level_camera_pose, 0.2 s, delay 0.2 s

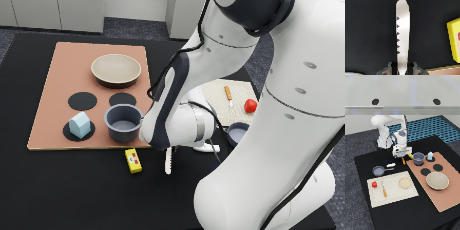R 91 672 545, -1 100 0, -100 -1 2, 15. Camera 727, 10 69 72, 99 -15 0
R523668386499600500400499502015

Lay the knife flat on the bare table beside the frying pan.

R527665387499600500400499503000
